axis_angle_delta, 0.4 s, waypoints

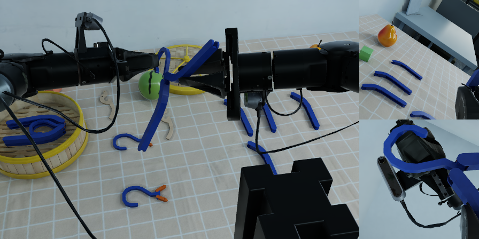R 331 -6 292, 26 95 -17, -88 16 -46, 12. L 427 44 260, 24 -96 -15, -83 -28 48, 6. Camera -111 76 647, 70 -11 -71, -16 -99 0

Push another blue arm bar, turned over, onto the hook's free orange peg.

right position: 0.0 0.1 0.0; rotation: 0.29 0.15 0.95 0.9; gripper: 3.2
left rotation: -0.06 -0.95 0.29 0.3; gripper: 0.0
